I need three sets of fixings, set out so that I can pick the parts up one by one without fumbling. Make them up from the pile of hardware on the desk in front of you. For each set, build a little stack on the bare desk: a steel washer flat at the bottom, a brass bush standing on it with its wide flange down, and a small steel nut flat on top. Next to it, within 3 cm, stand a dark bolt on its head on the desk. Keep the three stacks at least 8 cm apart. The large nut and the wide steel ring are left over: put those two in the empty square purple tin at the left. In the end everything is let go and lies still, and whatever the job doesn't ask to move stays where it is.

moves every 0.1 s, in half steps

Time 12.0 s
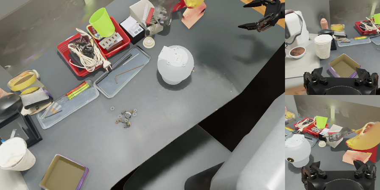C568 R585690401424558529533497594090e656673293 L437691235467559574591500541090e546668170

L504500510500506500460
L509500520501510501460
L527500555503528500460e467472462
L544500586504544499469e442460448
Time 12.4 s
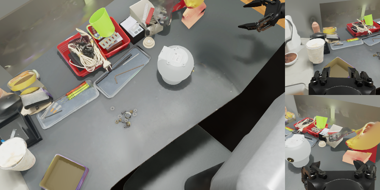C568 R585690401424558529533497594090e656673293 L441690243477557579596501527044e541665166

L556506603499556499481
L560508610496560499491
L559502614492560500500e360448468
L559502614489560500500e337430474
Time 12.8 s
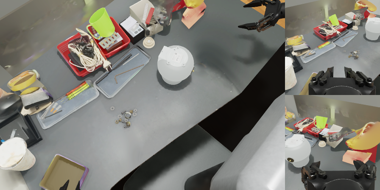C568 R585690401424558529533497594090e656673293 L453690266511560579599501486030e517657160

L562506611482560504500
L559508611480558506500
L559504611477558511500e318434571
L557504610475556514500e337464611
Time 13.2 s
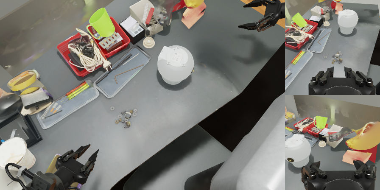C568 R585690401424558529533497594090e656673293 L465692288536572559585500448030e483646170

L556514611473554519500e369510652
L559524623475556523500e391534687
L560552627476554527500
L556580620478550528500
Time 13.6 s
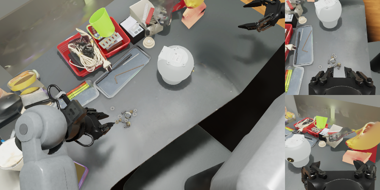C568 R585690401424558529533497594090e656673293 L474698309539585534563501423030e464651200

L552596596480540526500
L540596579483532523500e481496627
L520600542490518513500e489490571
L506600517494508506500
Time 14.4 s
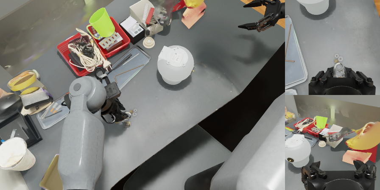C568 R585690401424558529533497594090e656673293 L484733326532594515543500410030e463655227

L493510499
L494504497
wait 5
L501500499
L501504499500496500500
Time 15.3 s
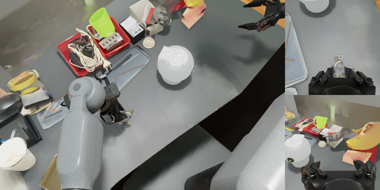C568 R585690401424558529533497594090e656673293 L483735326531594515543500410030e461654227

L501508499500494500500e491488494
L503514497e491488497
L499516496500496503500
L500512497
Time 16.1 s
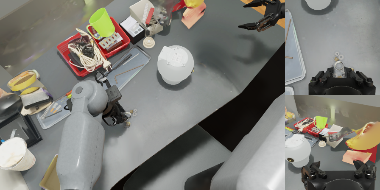C568 R585690401424558529533497594090e656673293 L483738325530594516547500411030e461652227

hold
hold
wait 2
L504502501500496500500
L506506503500490500500
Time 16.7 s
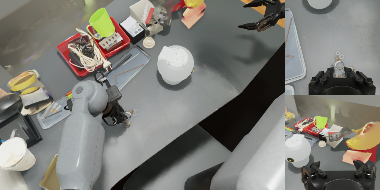C568 R585690401424558529533497594090e656673293 L483738325529594517549500413030e461652227

L511512503500492497500
L511514503501492499500
L509514506
L510512504
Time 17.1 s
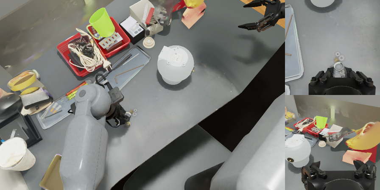C568 R585690401424558529533497594090e656673293 L484741326529594518553500415030e462654226

L506508506
L504506501
L504504501
L504502501
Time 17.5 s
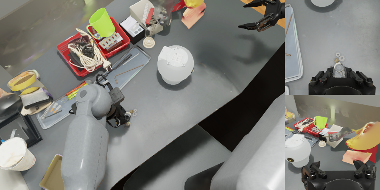C568 R585690401424558529533497594090e656673293 L485742326529594518553500415030e462654226

L503502503
L503502503
L504500501
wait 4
L500500500500500500485
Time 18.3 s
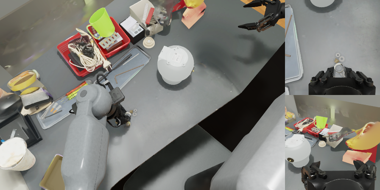C568 R585690401424558529533497594090e656673293 L485742326529594518553500415030e462654226

L500500500500500500485
L500500500500500500490
L500500500500500500491
L500500500500500500491
L500500500500500500491
L500486500
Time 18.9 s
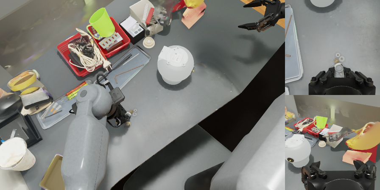C568 R585690401424558529533497594090e656673293 L485741326529594518553500415025e462654226

L500472500
L491440497506496497490
L483416492510492493490
L459418473525476486490
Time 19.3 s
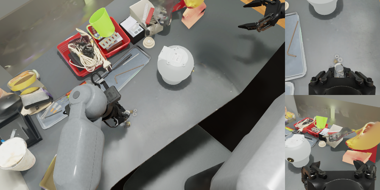C568 R585690401424558529533497594090e656673293 L484729325532591526557503418025e461651218

L445432459538460479490
L432470433535444476490
L433488434534436477490
L432500427524430479490
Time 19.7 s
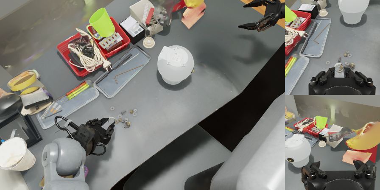C568 R585690401424558529533497594090e656673293 L470723314527575561586508450025e469647186

L429502424517426480490e566470382
L429498430508424483490e560470405
L432502427500422483490
L432498430494424486490
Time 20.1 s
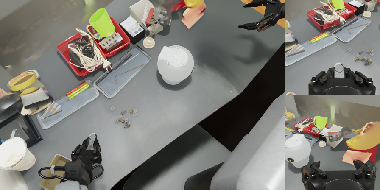C568 R585690401424558529533497594090e656673293 L456723301501569572600499499025e479641169

L434498430490426485490
L433496431484428485490
L432494433479428485490
L433492437474430483490
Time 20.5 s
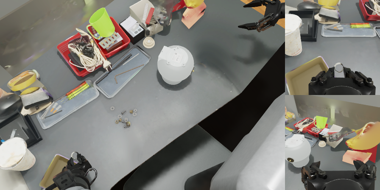C568 R585690401424558529533497594090e656673293 L440725283472581551581492559025e485642164

L432492438473432482490e465506533
L429488447472442483490e435486546
L435494444467450482490
L455494466479468487490
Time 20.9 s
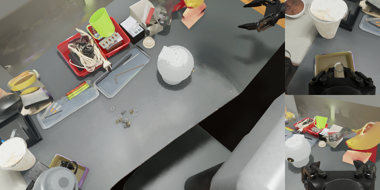C568 R585690401424558529533497594090e656673293 L429724272469593520550498587025e477643172

L472496489491484494490
L489500494496494499490e482484507
L496500499e486482503
L496498499
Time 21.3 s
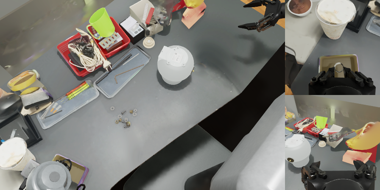C568 R585690401424558529533497594090e656673293 L427724270470594515546500589025e474642174

hold
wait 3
L500520500
L500542500
L506566497e494504509
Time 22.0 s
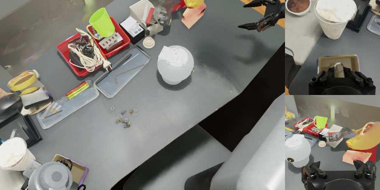C568 R585690401424558529533497594090e656673293 L426729271469594516546500589025e474643175

L506574497e492502511
L500560494
L501548499
L500528500
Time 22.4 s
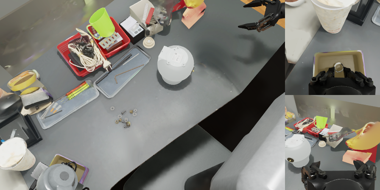C568 R585690401424558529533497594090e656673293 L426740271469594516546500589025e473644177

L501518499e484482504
L500508500e483480503
L497502497
hold
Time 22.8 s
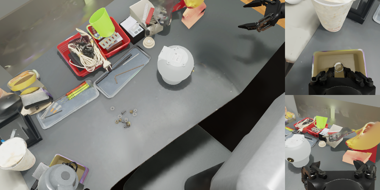C568 R585690401424558529533497594090e656673293 L427741271470594516546500589025e472643178

hold
L501500499500500500514
L501500499500500500506
L501486499
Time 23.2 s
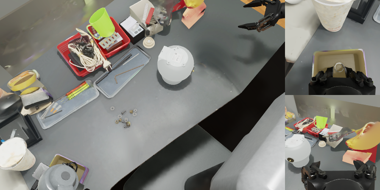C568 R585690401424558529533497594090e656673293 L427741271470594515546500589032e471642177

L500472500e484468496
L497438503e482454490
L496414501
L501424510
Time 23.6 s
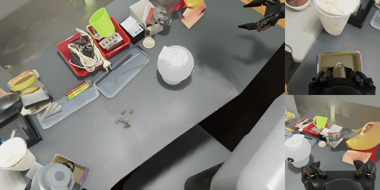C568 R585690401424558529533497594090e656673293 L427730270470594515545501589031e469635176

L504440516504504504500
L530468538509518511500
L548486559511530517500
L585502581513542515500e499506504
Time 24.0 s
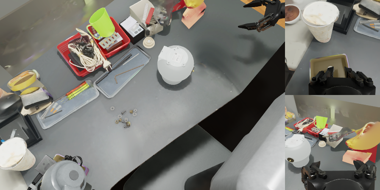C568 R585690401424558529533497594090e656673293 L430724276464591523555501584031e469633174

L597500593514550517500e497512511
L602498598513556510500
L601500597510556504500
L593498594503556500500
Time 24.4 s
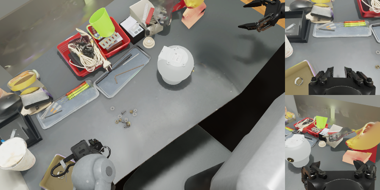C568 R585690401424558529533497594090e656673293 L452724298472585545585500552031e467636180

L593498594494556497500
L585496596486552494500
L584496594477552494500e385394676
L566498579476546499500e402378690
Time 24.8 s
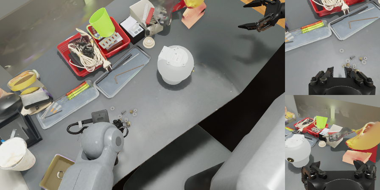C568 R585690401424558529533497594090e656673293 L472724316494590543598497519031e454630203

L550496569475540503500e433378690
L517518537483522506500
L500542514493508504500
L499566496
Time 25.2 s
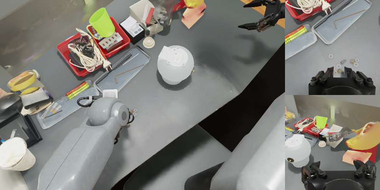C568 R585690401424558529533497594090e656673293 L477729324498594534600500505031e447619226

L503570500e502504541
L501550499e499486538
L496526496
L497506503
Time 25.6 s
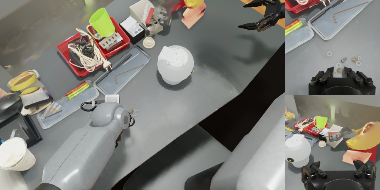C568 R585690401424558529533497594090e656673293 L477738323498594534600500505031e447619231

Le499492510
Le500490508
hold
hold
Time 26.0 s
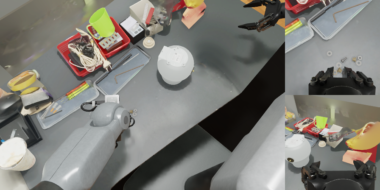C568 R585690401424558529533497594090e656673293 L477738323498594534600500505031e447618232

hold
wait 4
L499502504500500500489
L499506507500500500489
L497514509500500500492e500482531
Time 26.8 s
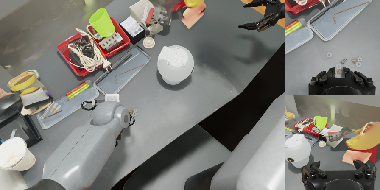C568 R585690401424558529533497594090e656673293 L477738324498594534600500505022e447618233

L500518508e500480537
L493514501
L494516497
L497520500
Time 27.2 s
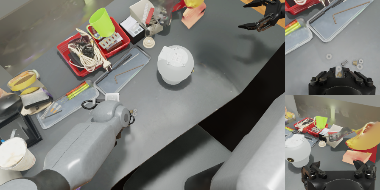C568 R585690401424558529533497594090e656673293 L477741326498594534600500505020e447616238

L501518499e502488527
L500514497e502480527
L494506497
L494506494
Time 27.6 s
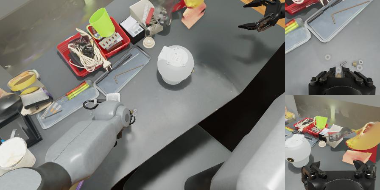C568 R585690401424558529533497594090e656673293 L477743327499594535600500505020e447614242

L496506493
L497506492
L497506492
L497506492
L497506492
L497506492
L497504489
L497504483
L496504484
L497504489
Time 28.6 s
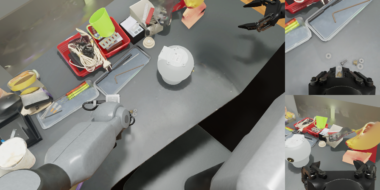C568 R585690401424558529533497594090e656673293 L477743326498594535600500505019e447614242

L500506492
L500506492
L500504492e500494503
L499504493e500494503
L499504493
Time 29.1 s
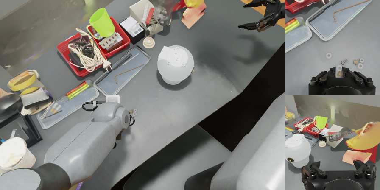C568 R585690401424558529533497594090e656673293 L477743326498594535600500505019e447613242

L500504494
L500504494
L500504494500500500490
L500504494500500500490
